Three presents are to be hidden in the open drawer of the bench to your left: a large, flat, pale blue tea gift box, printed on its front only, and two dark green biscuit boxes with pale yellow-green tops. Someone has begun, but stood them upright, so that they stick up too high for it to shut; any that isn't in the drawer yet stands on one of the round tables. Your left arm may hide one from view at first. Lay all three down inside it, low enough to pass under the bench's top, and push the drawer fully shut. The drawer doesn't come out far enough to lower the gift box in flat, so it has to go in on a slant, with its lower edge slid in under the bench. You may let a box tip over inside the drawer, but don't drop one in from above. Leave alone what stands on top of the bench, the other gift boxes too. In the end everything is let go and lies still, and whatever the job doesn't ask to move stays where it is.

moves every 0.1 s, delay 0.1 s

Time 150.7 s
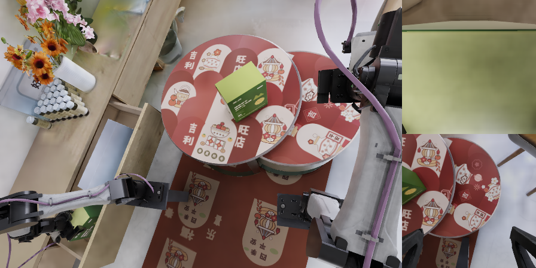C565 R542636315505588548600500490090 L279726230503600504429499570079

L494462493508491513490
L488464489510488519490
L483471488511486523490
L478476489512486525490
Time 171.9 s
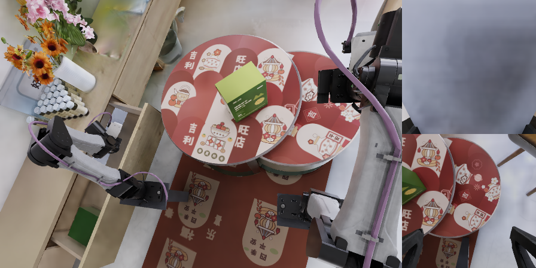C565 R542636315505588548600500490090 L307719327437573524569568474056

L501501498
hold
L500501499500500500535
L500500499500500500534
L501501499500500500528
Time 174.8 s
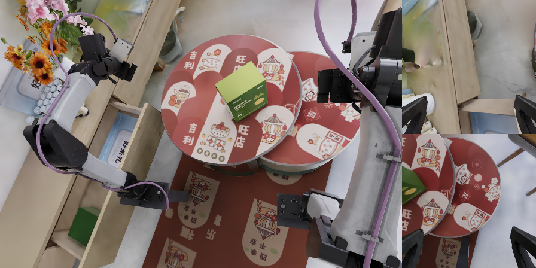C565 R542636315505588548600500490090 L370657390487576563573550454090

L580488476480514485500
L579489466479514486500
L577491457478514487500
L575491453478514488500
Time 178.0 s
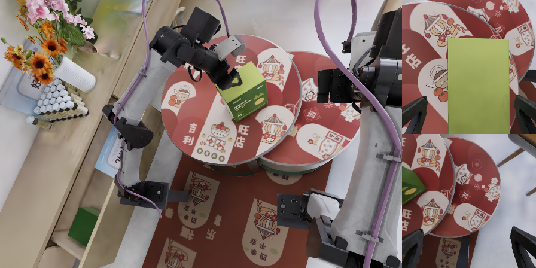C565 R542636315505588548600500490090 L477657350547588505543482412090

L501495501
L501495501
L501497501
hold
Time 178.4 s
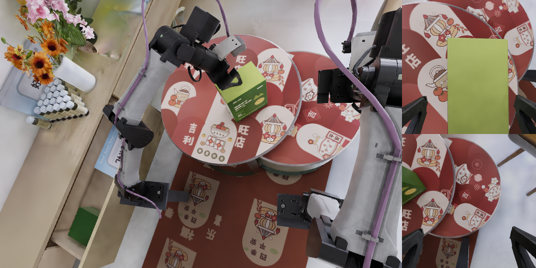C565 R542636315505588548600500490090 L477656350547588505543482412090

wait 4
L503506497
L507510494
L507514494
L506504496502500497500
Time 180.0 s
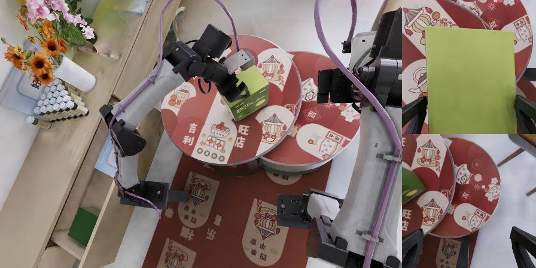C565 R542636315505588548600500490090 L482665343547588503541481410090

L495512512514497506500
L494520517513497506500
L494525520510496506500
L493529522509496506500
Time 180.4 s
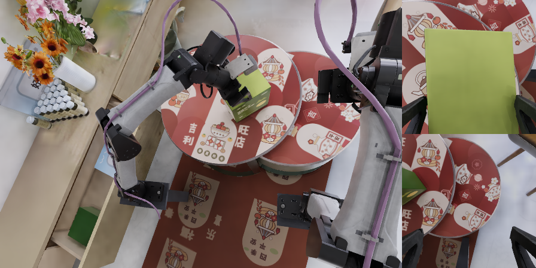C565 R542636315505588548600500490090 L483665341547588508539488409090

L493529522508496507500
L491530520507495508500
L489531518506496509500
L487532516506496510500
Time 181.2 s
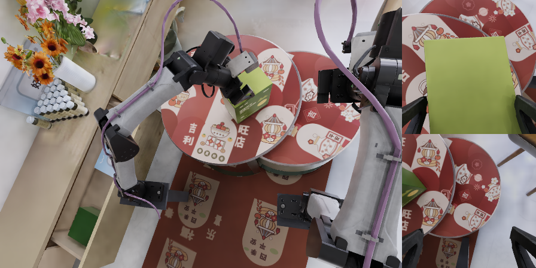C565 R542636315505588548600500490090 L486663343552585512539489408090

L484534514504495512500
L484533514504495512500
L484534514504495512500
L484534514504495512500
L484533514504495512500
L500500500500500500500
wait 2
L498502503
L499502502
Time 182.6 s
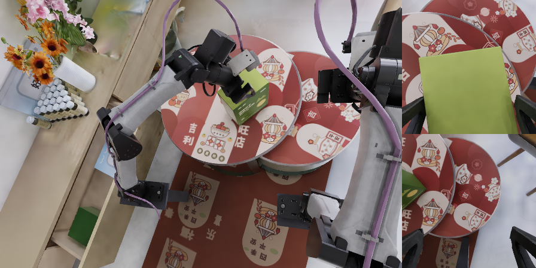C565 R542636315505588548600500490090 L487663344550586512542488410090

L489498506493489503500
L484499506494489503500
L480501502496491503500
L480500498497494502500
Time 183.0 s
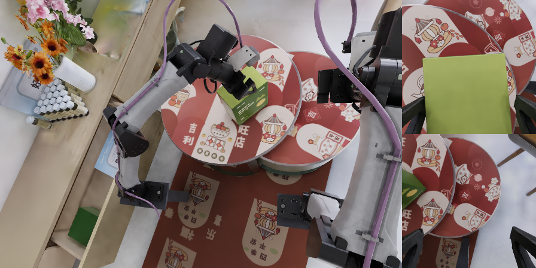C565 R542636315505588548600500490090 L486664346548587511549484415090

L482498495498496502500
L487487494
L489485496
L490485496
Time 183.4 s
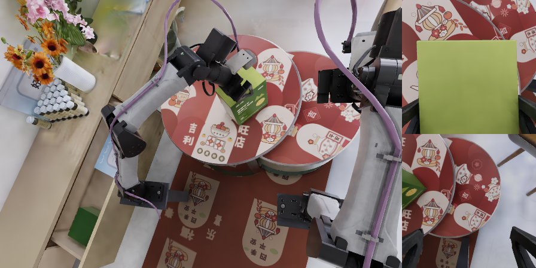C565 R542636315505588548600500490090 L483667346545589510553483417090

L491485497
L491485497
L492485497
L492485497
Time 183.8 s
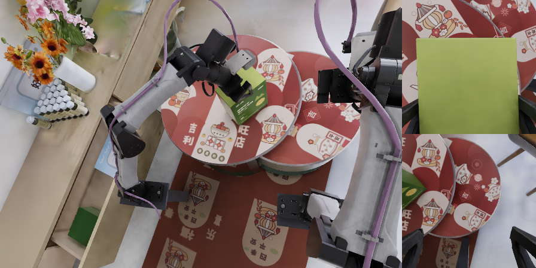C565 R542636315505588548600500490090 L482667345544589510553483417090

L493486498
L495487500
L498490502
L500497502
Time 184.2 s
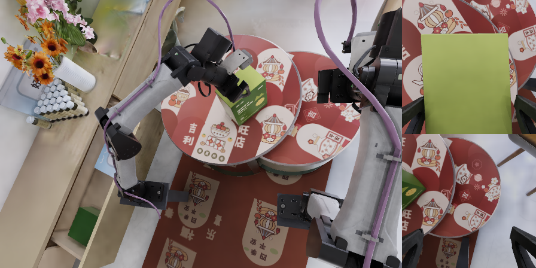C565 R542636315505588548600500490090 L480664344545589511554483417090

L501504502
L501505502
L501505502
L501505502
L502505501
L502505501
L502505501
L502505501
L502505501
L502506500501498501500
L502506499502496501500
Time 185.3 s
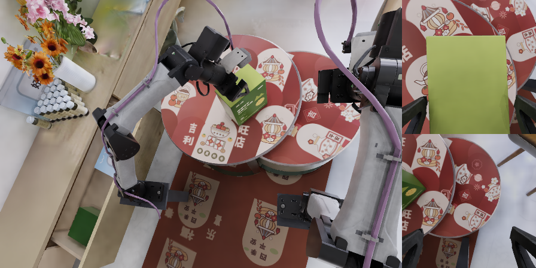C565 R542636315505588548600500490090 L480663345546588512554483417090

L502505497503496502500
L502502496504497503500
L501498496505498502500
L501497496504499502500
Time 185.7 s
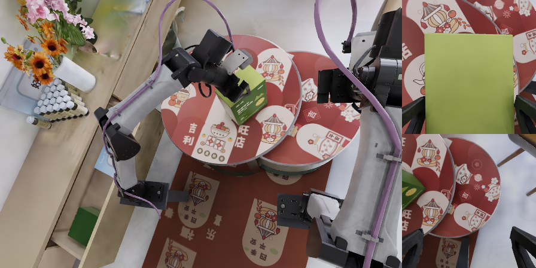C565 R542636315505588548600500490090 L481665345544589513556484419090

L500496497503499501500
L500493498503499500500
L500493497
L500493497
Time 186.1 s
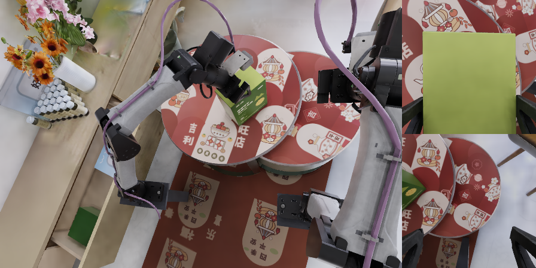C565 R542636315505588548600500490090 L481666345543589514557486419090

L500493497
L500491498
L500490498
L500491498
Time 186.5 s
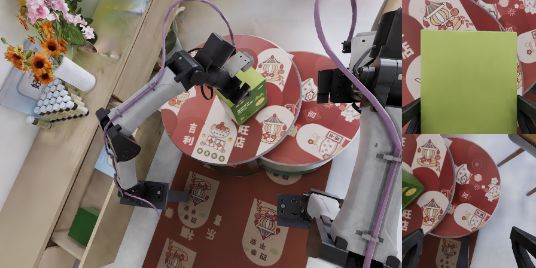C565 R542636315505588548600500490090 L481666345542589516558488419090

L500494499
L500498499
hold
L501502499
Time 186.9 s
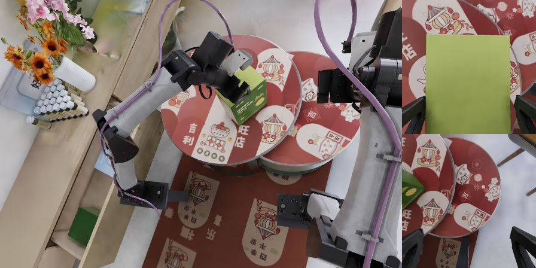C565 R542636315505588548600500490090 L480664344543589517558488419090

L501502499
L501502499
L500502499
L500502499
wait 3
L500505499
L500510499
L500514500501500502500
L500514500503500502500
L503512502506500503500
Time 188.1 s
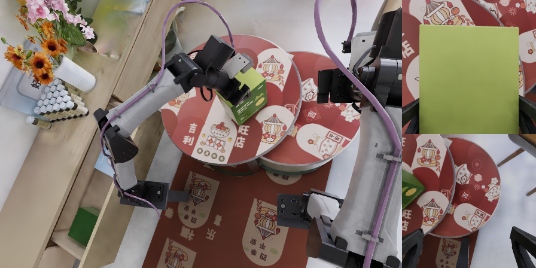C565 R542636315505588548600500490090 L480668344541589517558488419090

L503514503507500504500
L505510504507501503500
L505511505506501503500
L504508504505501502500
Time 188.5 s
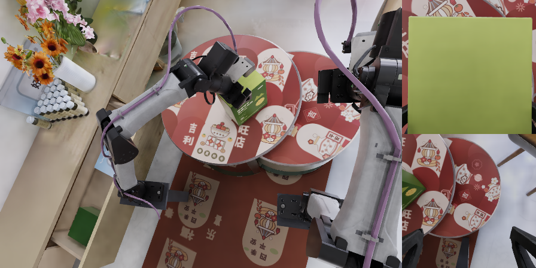C565 R542636315505588548600500490090 L480671344538590521559494419090

L504507504504501501500
L503506503
L503505503
L502503502
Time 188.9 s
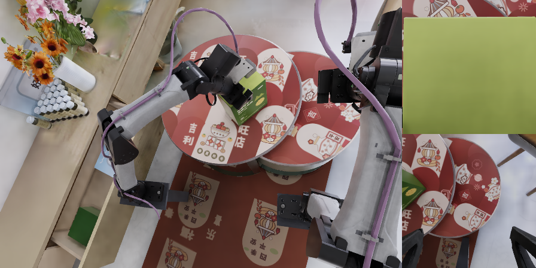C565 R542636315505588548600500490090 L481672345538590524559497419090

L502503502
L502503502
L501503502
L501503502
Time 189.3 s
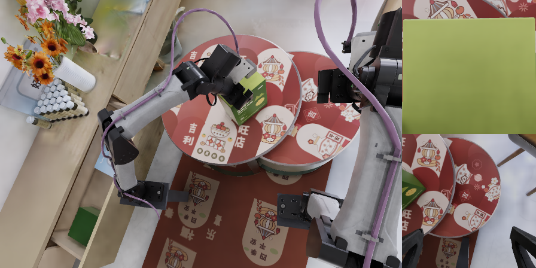C565 R542636315505588548600500490090 L481672345538589524558498419090

L500503502
L500504501
L500504501
L499504500
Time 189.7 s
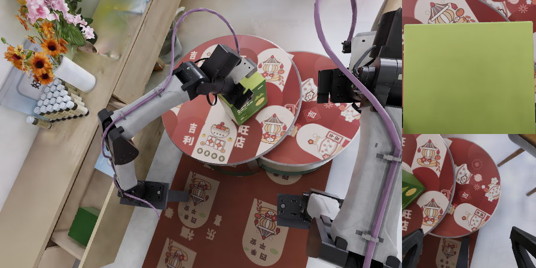C565 R542636315505588548600500490090 L481672345538589525558498418090

L499504500
L499504500499499501460
L499504500499500501460
L499504500499500501460
L499503500499500501460
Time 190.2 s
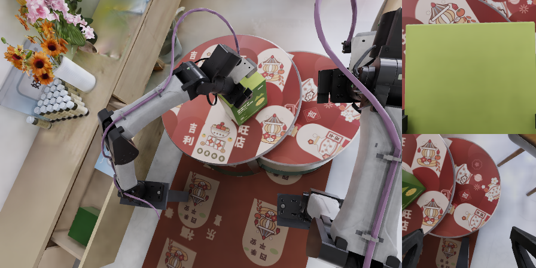C565 R542636315505588548600500490090 L481672345538589525558499418081

L499503500499500501460
L499503500499500501460
L498498499
L497492498
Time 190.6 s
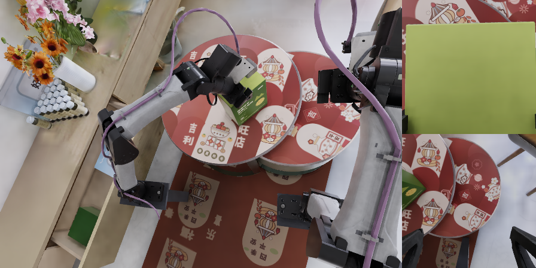C565 R542636315505588548600500490090 L481672345538589525558499418081

L490476498499499501490
L482461497499497501490
L457458511499490500490
L439457528501483498490
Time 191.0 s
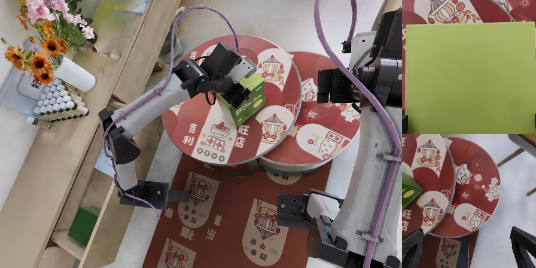C565 R542636315505588548600500490090 L479671344534591522558498419081

L421456544504476495490
L409455551506472496490
L410455548508470495490
L416454541509471494490
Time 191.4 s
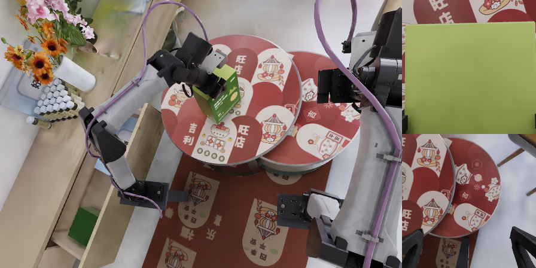C565 R542636315505588548600500490090 L455670355526594524574497433081

L417457531510471494490
L416459526510471494490
L412461521511469495490
L410463518512468496490
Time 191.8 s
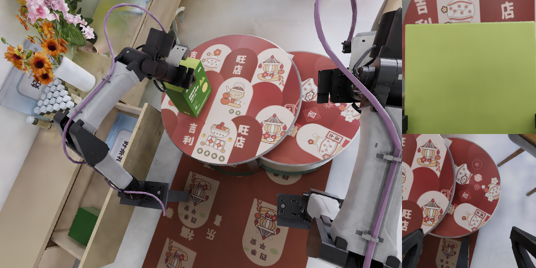C565 R542636315505588548600500490090 L426667363516594530591498458081

L409464513512467497490
L409466510512467497490
L409467504512465498490
L408469498512464499490
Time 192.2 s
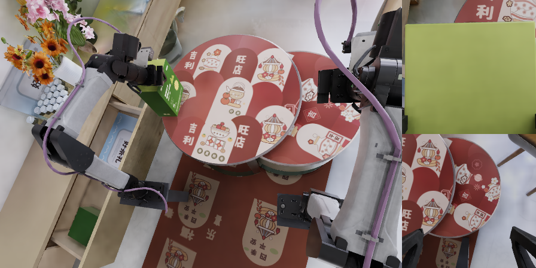C565 R542636315505588548600500490090 L397666365505594534599498490081

L409469489512462501490
L409470483512461501490
L410471477511460502490
L410473472510459503490
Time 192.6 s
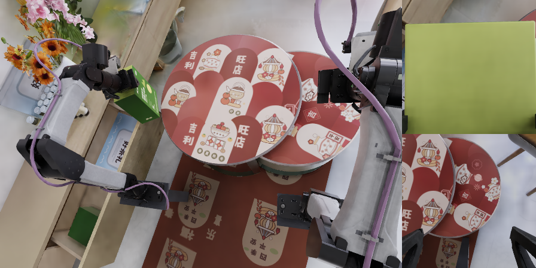C565 R542636315505588548600500490090 L368664360491593535596499528081

L412477465509457504490
L414480459508456505490
L419484451508454505490
L422486446507453506490
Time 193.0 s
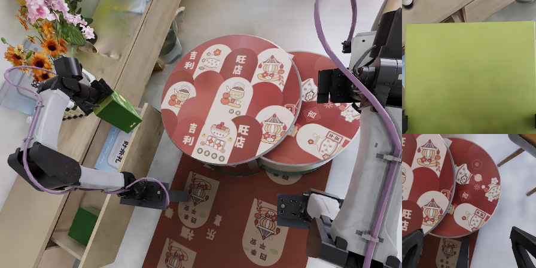C565 R542636315505588548600500490090 L340664349476593528576500566081

L428488441507452507490
L431489438506452508490
L436491436506452508490
L438491434505452509490
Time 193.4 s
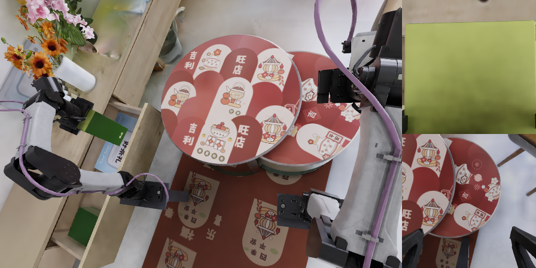C565 R542636315505588548600500490090 L318668330465593513537501593081

L445491431505452509490
L450491430504451510490
L458492427504451510490
L464493424503451510490
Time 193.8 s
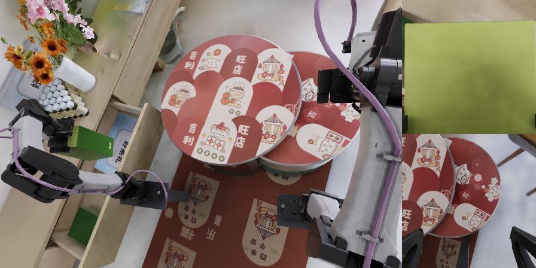C565 R542636315505588548600500490090 L302670308462592496488500599081

L472495421502450509490
L476494419501450509490
L480494419500451508490
L483495420500451507490
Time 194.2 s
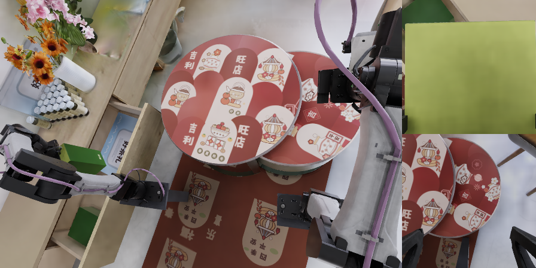C565 R542636315505588548600500490090 L294672285465592480442496581081

L487493429499457507490
L488490439498463507490
L490484457498473508490
L491481468497480509490
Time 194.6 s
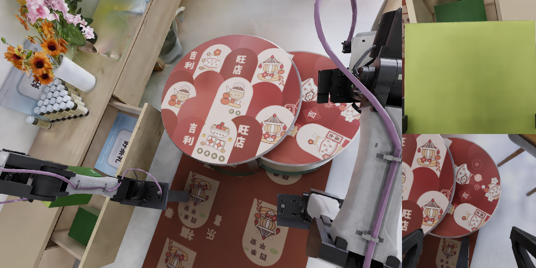C565 R542636315505588548600500490090 L291676264478592469413496550081

L495480479497488508490
L497481485496493507490
L498481488496495506490
L498481488495496506490
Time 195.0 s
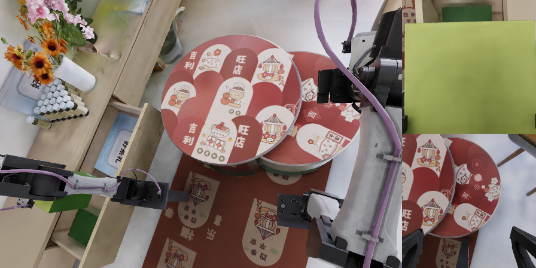C565 R542636315505588548600500490090 L290676261479592467409494540081

L498481488495496506490
L498481488495496506490
L498482490496497505490
L499485492497498504490
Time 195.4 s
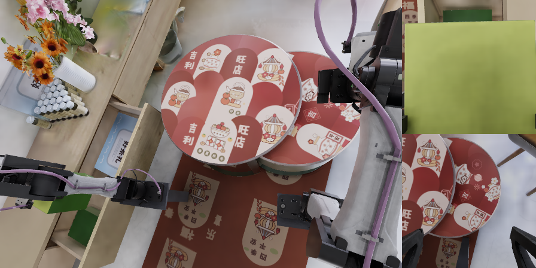C565 R542636315505588548600500490090 L290675259479591465408493539081

L500489495498499503490
L501493498
L500497499
hold
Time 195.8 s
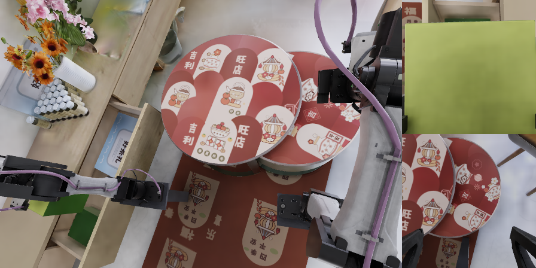C565 R542636315505588548600500490090 L290672257476590462408492538081

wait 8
L500507501501500501490
L500513501502500502490
L502528501503500505490
L505542501503500506490
